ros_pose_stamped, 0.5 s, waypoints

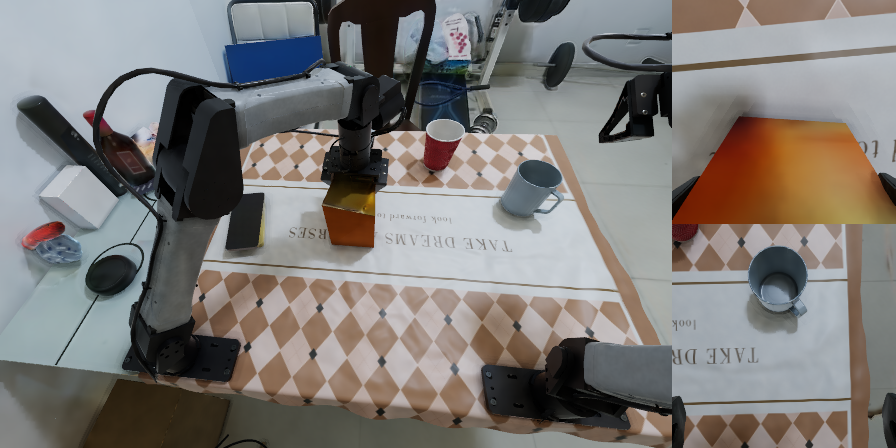R 270 -360 300, 45 -2 -89, -1 -100 2, 98. L 363 24 78, 13 0 -99, -6 -100 0, 86. Camera -79 -3 552, 58 10 -81, 11 -99 -5
right_pose: {position: {x: 0.2699, y: -0.3602, z: 0.3001}, orientation: {x: 0.972, y: -0.002, z: 0.233, w: 0.009}}
right_gripper: {position: 0.0981}
left_pose: {position: {x: 0.3634, y: 0.0240, z: 0.0779}, orientation: {x: -0.997, y: 0.029, z: -0.067, w: 0.000}}
left_gripper: {position: 0.0856}

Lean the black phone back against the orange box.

right_pose: {position: {x: 0.2699, y: -0.3601, z: 0.3001}, orientation: {x: 0.972, y: -0.002, z: 0.233, w: 0.009}}
right_gripper: {position: 0.0982}
left_pose: {position: {x: 0.3840, y: 0.0219, z: 0.0799}, orientation: {x: -0.997, y: 0.029, z: -0.067, w: 0.000}}
left_gripper: {position: 0.0981}
